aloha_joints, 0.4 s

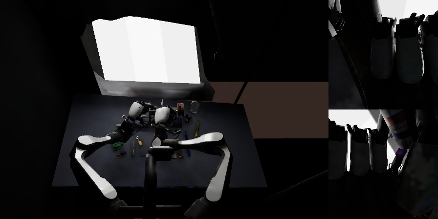R joints -26 -102 68 -114 -90 12, 507 -56 139, 57 -15 -80, -81 -1 -58, 42, tips 30 106 70, 31 39 76, 19 75 5, 35 73 -7, 50 72 -24. L joints 45 -82 90 -9 -72 28, 525 37 156, -1 -100 2, 81 0 59, 29, tips 39 -105 66, 38 -50 69, 19 -76 8, 34 -73 -5, 46 -74 -24. Camera -130 -3 1137, 57 -1 -82, 0 -100 2
[0.787, -1.429, 1.576, -0.149, -1.252, 0.481, 0.31, 0.039, -0.105, 0.066, 0.038, -0.050, 0.069, 0.019, -0.076, 0.008, 0.034, -0.073, -0.005, 0.046, -0.074, -0.024, -0.452, -1.783, 1.189, -1.997, -1.566, 0.205, 0.44, 0.030, 0.106, 0.070, 0.031, 0.039, 0.076, 0.019, 0.075, 0.005, 0.035, 0.073, -0.007, 0.050, 0.072, -0.024]

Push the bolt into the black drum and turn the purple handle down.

[0.787, -1.429, 1.578, -0.151, -1.252, 0.481, 0.28, 0.039, -0.105, 0.066, 0.038, -0.049, 0.069, 0.019, -0.076, 0.008, 0.034, -0.073, -0.005, 0.046, -0.074, -0.024, -0.445, -1.784, 1.191, -1.997, -1.569, 0.199, 0.28, 0.029, 0.106, 0.070, 0.031, 0.038, 0.076, 0.019, 0.075, 0.005, 0.035, 0.073, -0.007, 0.050, 0.072, -0.024]
